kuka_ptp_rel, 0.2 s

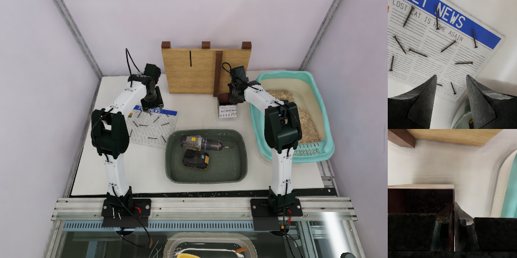R joints 16 122 96 -27 9 9, 507 -181 78, 61 0 -80, 6 -100 5, 3. L joints -14 117 101 -55 -12 -29, 433 216 113, 36 11 -92, 29 -96 0, 45. Camera -177 -3 949, 51 3 -86, 0 -100 -3

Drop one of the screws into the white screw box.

R: PTP_REL {A1 1.18, A2 -0.16, A3 -1.44, A4 0.85, A5 -2.40, A6 -1.11}
R: GRIP(0.0)
L: PTP_REL {A1 -0.54, A2 6.75, A3 8.15, A4 -4.30, A5 -0.08, A6 -5.62}
L: GRIP(37.7)
